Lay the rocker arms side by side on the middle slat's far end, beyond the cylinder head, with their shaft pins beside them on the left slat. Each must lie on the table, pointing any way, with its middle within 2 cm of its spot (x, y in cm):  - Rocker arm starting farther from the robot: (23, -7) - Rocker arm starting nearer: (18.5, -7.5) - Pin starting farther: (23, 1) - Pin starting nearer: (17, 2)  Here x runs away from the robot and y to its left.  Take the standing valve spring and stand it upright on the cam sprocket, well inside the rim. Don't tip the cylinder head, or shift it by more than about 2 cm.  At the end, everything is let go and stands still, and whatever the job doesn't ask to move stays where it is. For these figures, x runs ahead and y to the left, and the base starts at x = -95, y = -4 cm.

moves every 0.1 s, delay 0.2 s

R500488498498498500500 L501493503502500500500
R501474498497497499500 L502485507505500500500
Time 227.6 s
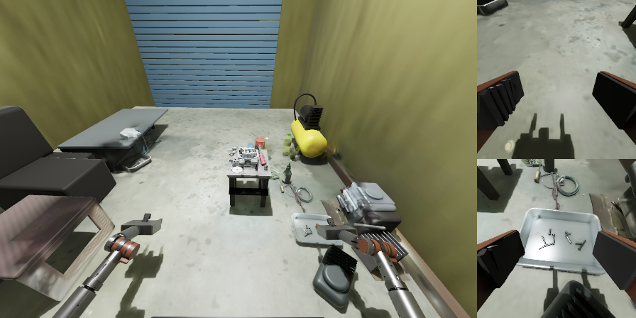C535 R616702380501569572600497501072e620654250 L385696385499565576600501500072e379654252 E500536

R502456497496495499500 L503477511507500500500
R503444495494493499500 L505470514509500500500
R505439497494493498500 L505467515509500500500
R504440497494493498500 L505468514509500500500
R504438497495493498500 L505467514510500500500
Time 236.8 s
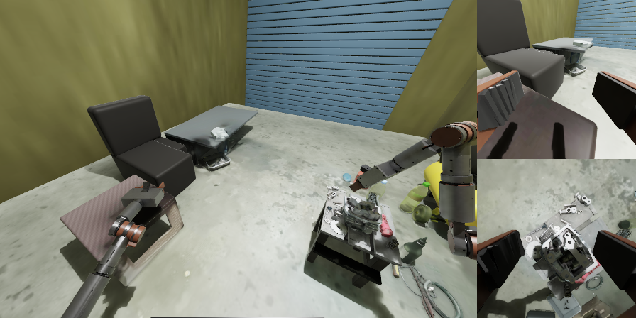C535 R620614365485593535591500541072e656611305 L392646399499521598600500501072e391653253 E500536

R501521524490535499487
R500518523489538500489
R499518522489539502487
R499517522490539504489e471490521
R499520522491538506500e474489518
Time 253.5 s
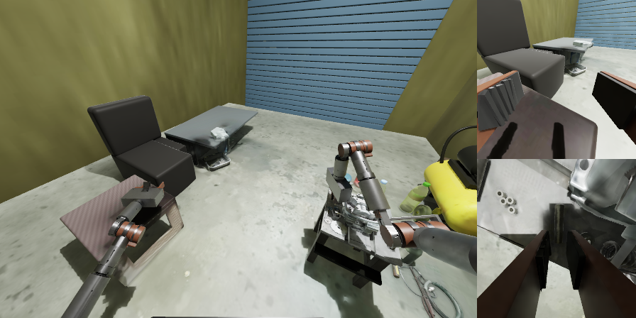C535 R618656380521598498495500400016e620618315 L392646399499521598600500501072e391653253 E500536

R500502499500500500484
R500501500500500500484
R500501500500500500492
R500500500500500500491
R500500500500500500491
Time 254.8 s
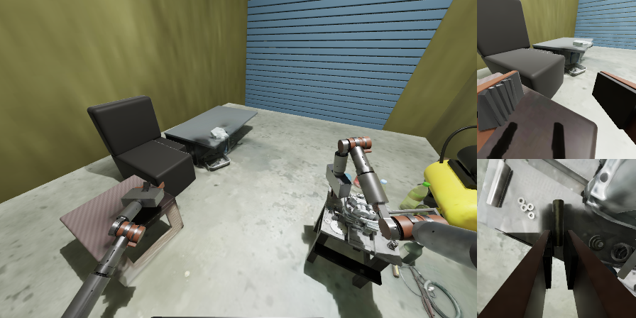C535 R619653386521598498494500400010e619613318 L392646399499521598600500501072e391653253 E500536

R500502500
hold
hold
R500505500
R500510499
R499509499
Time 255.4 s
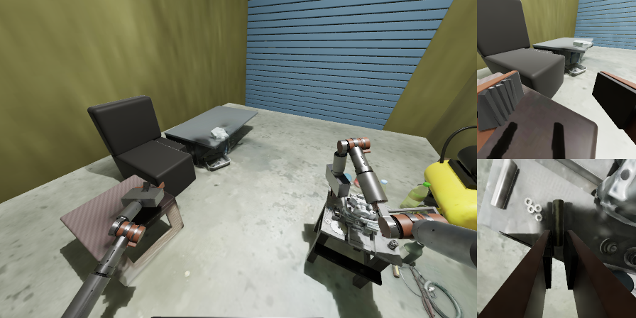C535 R620655388521598498494500400010e619613319 L392646399499521598600500501072e391653253 E500536

R499505499
R500502500500500500514
R500501500500500500509
hold
hold
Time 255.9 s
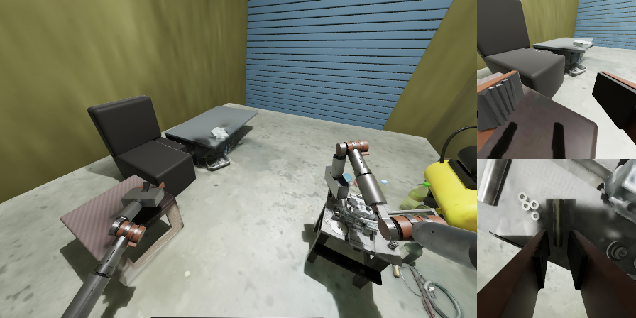C535 R620658387521598498495500400020e619614318 L392646399499521598600500501072e391653253 E500536

hold
hold
R500491501
R501481502
R501463501
R500449500
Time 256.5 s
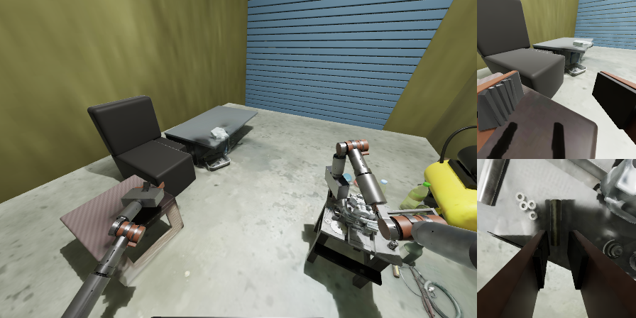C535 R620658387521598497494499400019e619614318 L392646399499521598600500501072e391653253 E500536

R505445489501492502500
R511447478501484503500
R519465464501476504507
R525482451500471505507
R529496445498469505507
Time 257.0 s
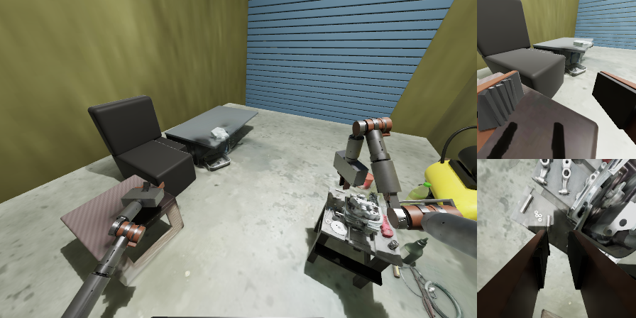C535 R622631380517599501513499401021e628606320 L392646399499521598600500501072e391653253 E500536

R528502445497467505505
R530503442496467504500
R530503442496469503500e561494453
R529508443496473502500e554496449
R528513444495477502500
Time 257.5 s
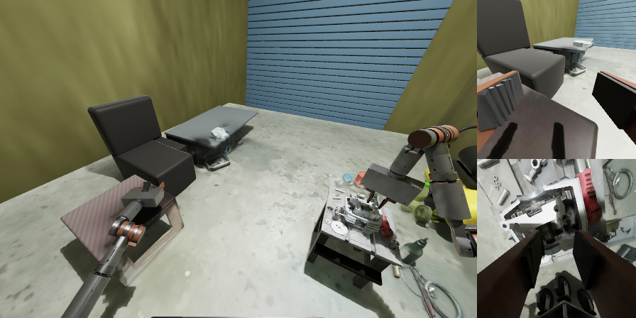C535 R636627350503600503570500428030e660610301 L392646399499521598600500501072e391653253 E500536

R522530457496487501509
R514544473499497499509e519514450
R507538484e517503463
R504529491
R501514496
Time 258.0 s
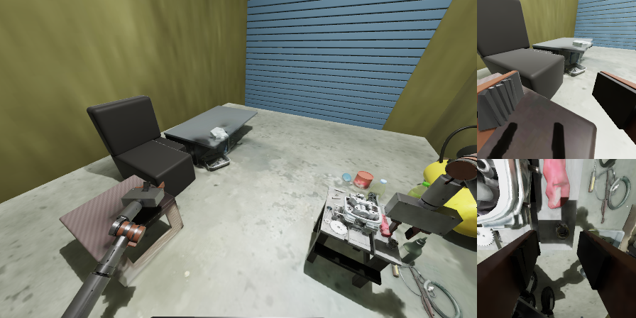C535 R646641329500600500587500450039e677612277 L392646400499521598600500501072e391653253 E500536

R500503499e504496498
Re504495499
hold
hold
hold
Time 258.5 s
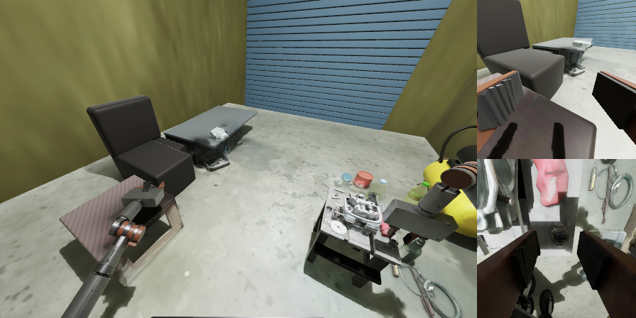C535 R647645328500600500587499450039e680612272 L392646400499521598600500501072e391653253 E500536

R500507498
R501514497
R501517498e507496489
R500517499e508493490
R501510498
R500504498
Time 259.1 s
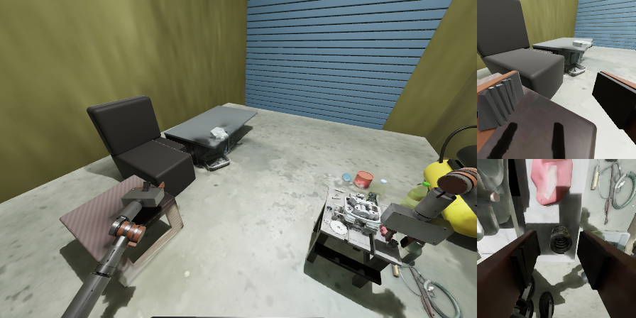C535 R647651328500600500587500450039e681612269 L392646400499521598600500501072e391653253 E500536

R500502499500500500476
R500501500500500500476
R500501500500500500493e504494500
R500500500500500500493e504494500
R501500500499500500493
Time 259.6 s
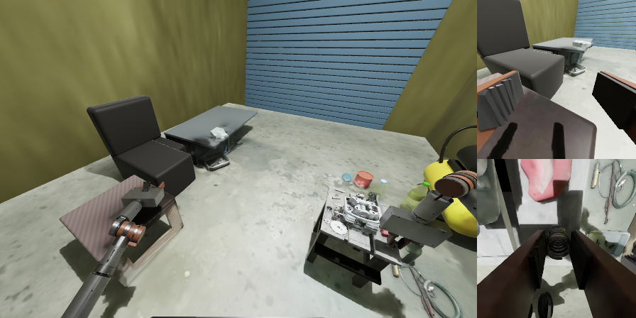C535 R647653327501600500587499450023e682611267 L392646400499521598600500501072e391653253 E500536

hold
hold
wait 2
R498492500
R496484501
R479481506
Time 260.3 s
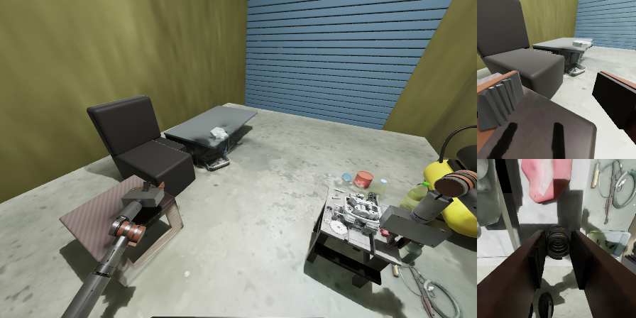C535 R647652327500600499587499450023e682610269 L392646400499521598600500501072e391653253 E500536

R461480509
R452482515e489482543
R448485519e478491547
R450489527
R450493535
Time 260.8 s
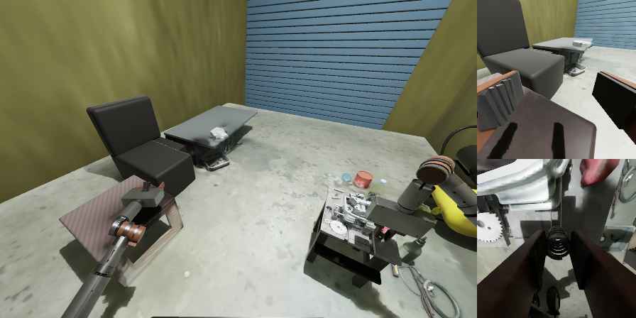C535 R630644331501600498586498449023e678605283 L392646399499521598600500501072e391653253 E500536

R455502534
R462510531e470501527
R479515518e489497511
R494518504
R500511500
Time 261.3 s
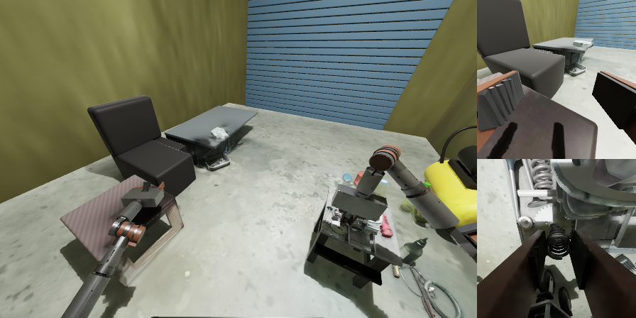C535 R608645345500600499587499450023e659609302 L392646399499521598600500501072e391653253 E500536

R500503499
hold
hold
R501504500
R501508499
R500508499
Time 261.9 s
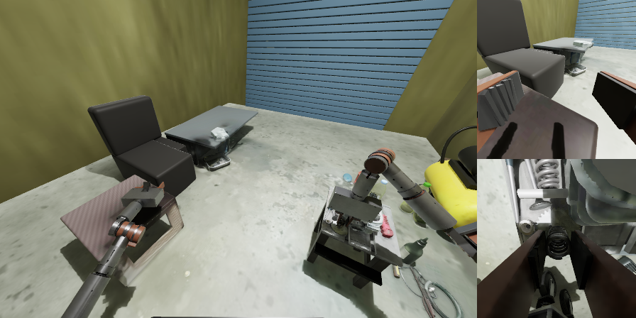C535 R607649347500600499587499450023e659609302 L392646399499521598600500501072e391653253 E500536

R500506500
R500503500
R500502499e504496499
R501501500500500500514e505495500
R501501500500500500509
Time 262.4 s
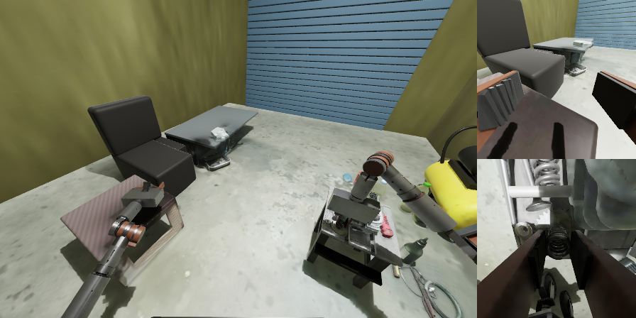C535 R607651347500600499587499450023e659610301 L392646399499521598600500501072e391653253 E500536

hold
hold
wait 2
R501488500
R501476500
R500460501501500500518
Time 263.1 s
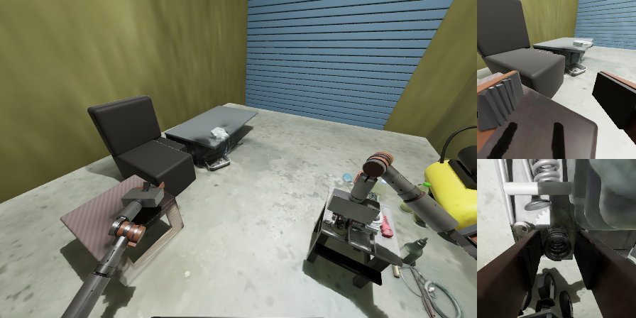C535 R607651346500600498587499450032e660608302 L392646399499521598600500501072e391653253 E500536

R499447502501500500518
R498456503501500500526
R498469503501500500522e504473512
R499485502501500500505e507480505
R501495501
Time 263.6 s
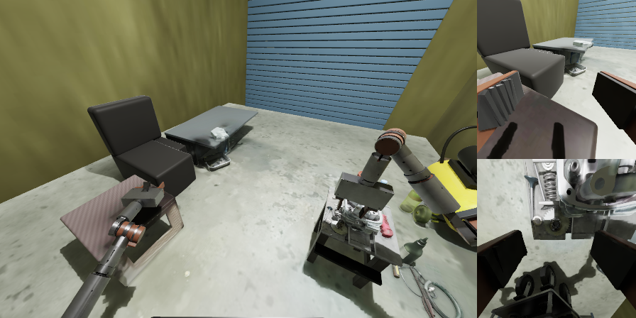C535 R607632347501600499587499450067e658601309 L392646399499521598600500501072e391653253 E500536

hold
hold
hold
hold
hold
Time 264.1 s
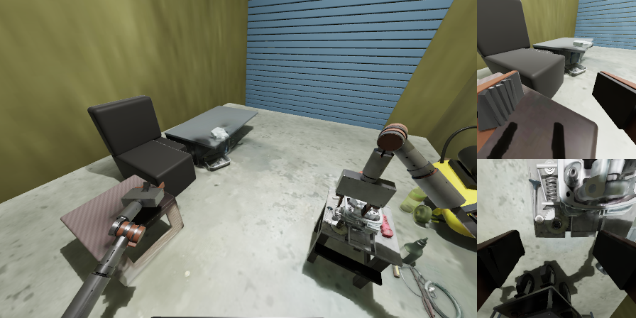C535 R607628347501600500587499450072e659596310 L392646399499521598600500501072e391653253 E500536

hold
hold
hold
hold
hold
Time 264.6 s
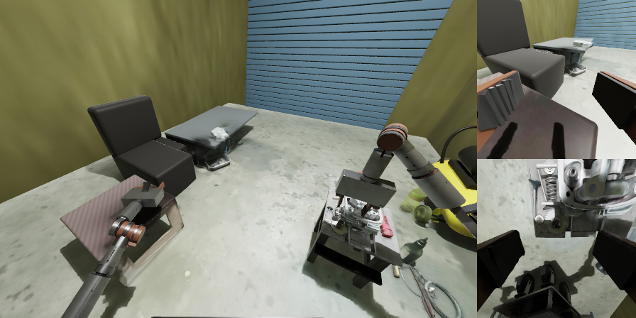C535 R607628347501600500587499450072e659596310 L392646399499521598600500501072e391653253 E500536

hold
hold
hold
hold
hold
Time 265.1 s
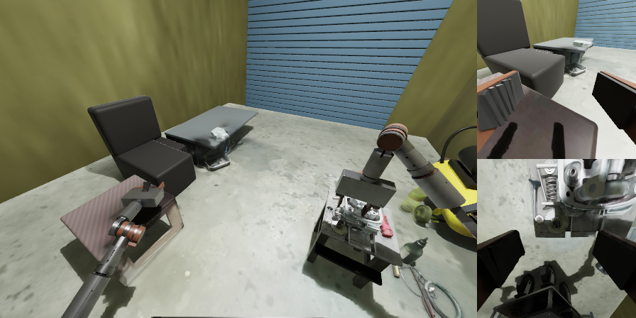C535 R607628347501600500587499450072e659596310 L392646399499521598600500501072e391653253 E500536

done
